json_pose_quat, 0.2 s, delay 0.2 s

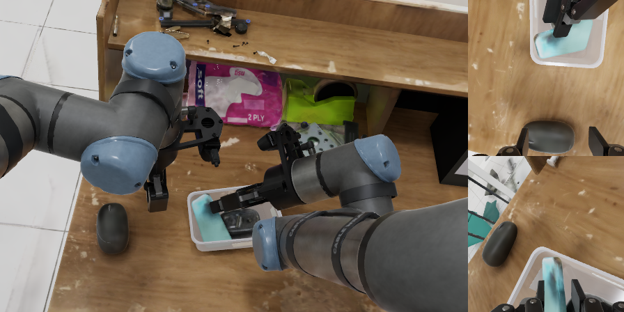R 514 -68 63, 4 72 -70, 59 -58 -57, 30. L 481 53 140, 0 0 -100, -96 -28 0, 62. Camera -3 -6 952, 57 -7 -82, 6 -99 13
{"right": {"position": [0.514, -0.068, 0.063], "rotation": [0.366, -0.878, -0.277, -0.135], "gripper": 0.030}, "left": {"position": [0.481, 0.053, 0.140], "rotation": [0.000, -0.801, 0.599, 0.001], "gripper": 0.062}}

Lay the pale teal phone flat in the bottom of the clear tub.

{"right": {"position": [0.513, -0.052, 0.048], "rotation": [0.366, -0.877, -0.281, -0.133], "gripper": 0.000}, "left": {"rotation": [0.000, -0.800, 0.599, 0.000]}}
